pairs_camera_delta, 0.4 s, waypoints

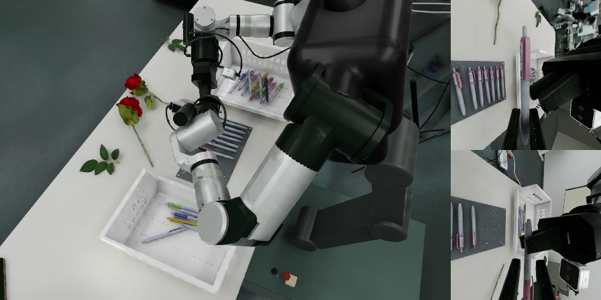R -66 -159 1018, 1 100 -6, -20 -6 -98, 18. L -43 -125 1007, 11 -36 93, 23 -90 -38, 10. Camera 1007, 0 -55 -84

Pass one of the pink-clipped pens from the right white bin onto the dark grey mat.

R: position x=+21 y=-1 z=+67 rotation rx=+15.6 ry=-11.3 rz=-3.2 grip=-1 | L: position x=+0 y=+0 z=+0 rotation rx=+0.0 ry=+0.1 rz=+0.0 grip=-10
